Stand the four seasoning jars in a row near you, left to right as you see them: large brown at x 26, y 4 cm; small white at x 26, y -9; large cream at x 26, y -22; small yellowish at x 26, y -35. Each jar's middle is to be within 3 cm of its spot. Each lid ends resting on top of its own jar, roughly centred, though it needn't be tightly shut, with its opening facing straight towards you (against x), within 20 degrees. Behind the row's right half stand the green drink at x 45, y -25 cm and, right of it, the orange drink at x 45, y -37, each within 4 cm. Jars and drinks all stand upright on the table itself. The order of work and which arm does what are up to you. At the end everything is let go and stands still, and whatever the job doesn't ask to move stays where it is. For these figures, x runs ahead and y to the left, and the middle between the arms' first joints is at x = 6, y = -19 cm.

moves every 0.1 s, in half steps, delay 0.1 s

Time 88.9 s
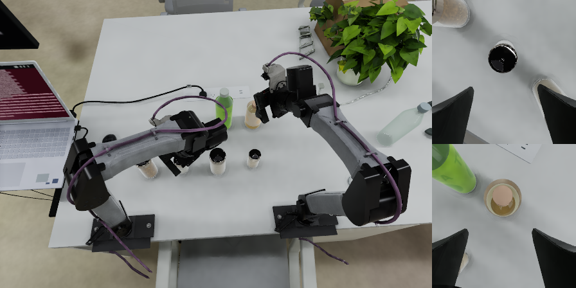C562 R543672377458565563583500556087 L472682332464587533569502572086

hold
hold
hold
hold
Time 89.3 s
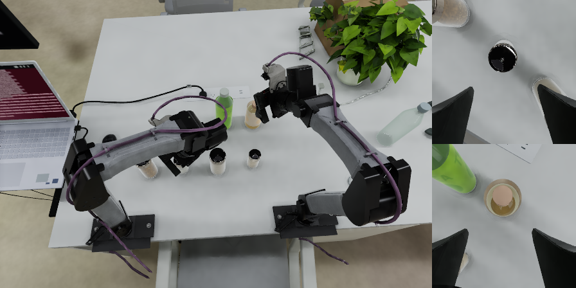C562 R543672377458565563583500556087 L472681332464587533570501572086

hold
hold
hold
hold
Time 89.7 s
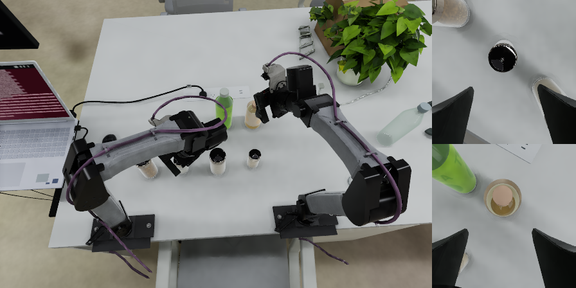C562 R543672377458565563583500556087 L472681332464587533570501572086

hold
hold
hold
hold
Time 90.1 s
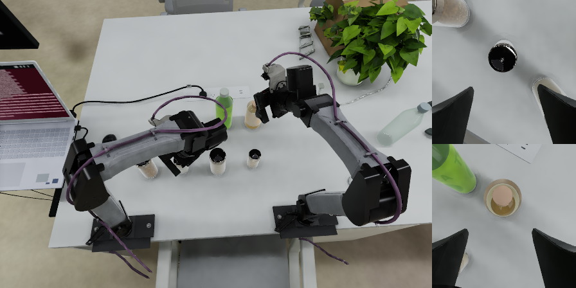C562 R543672377458565563583500556087 L472681332464587533570501572086

done
